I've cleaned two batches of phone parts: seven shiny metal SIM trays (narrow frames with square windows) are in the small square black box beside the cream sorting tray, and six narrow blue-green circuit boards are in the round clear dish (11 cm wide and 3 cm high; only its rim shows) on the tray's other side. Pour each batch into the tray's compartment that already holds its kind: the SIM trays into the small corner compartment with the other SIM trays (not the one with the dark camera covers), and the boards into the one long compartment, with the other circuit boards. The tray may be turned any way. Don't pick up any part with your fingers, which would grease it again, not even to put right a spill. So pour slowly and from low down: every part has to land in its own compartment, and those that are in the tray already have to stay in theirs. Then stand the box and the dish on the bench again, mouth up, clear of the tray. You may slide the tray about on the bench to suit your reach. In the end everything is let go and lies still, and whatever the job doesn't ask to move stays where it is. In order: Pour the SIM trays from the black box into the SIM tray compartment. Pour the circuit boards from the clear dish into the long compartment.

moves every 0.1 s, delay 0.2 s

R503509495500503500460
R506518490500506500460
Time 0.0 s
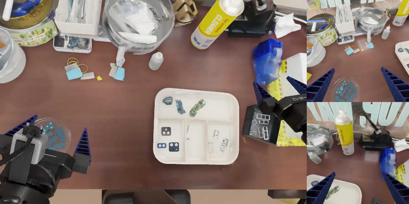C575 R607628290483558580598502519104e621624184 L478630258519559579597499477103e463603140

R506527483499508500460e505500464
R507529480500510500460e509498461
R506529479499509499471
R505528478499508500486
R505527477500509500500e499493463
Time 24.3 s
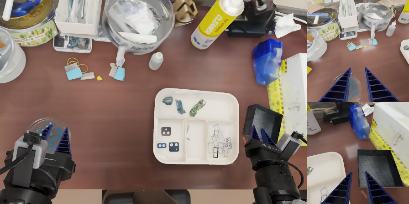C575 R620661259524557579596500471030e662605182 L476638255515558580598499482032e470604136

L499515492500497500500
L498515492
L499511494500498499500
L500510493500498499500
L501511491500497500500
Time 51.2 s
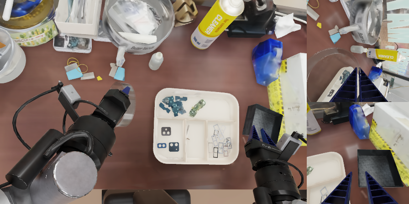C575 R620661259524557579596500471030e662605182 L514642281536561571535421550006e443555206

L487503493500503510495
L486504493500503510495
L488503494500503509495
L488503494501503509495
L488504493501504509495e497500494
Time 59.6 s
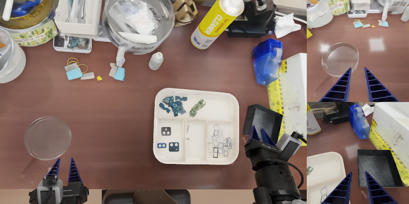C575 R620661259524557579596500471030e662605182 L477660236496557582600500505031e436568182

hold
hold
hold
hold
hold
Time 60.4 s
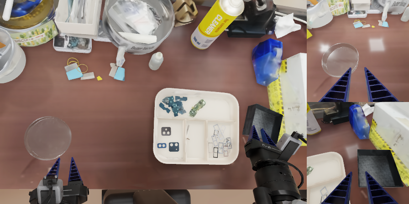C575 R620661259524557579596500471030e662605182 L477660236496557582600500505031e436568182

done
